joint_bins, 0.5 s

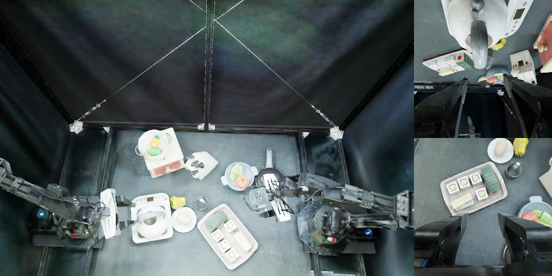R joints -16 -32 34 16 62 -35, 24 -180 234, -13 47 -87, 96 27 0, 42. L joints -20 -49 52 24 60 136, 0 237 201, 16 -55 -82, 96 28 0, 45. Camera -222 1 1247, 44 0 -90, 2 -100 2

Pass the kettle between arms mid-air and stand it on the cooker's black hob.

128 128 128 128 128 128 183 127 129 129 129 127 126 195
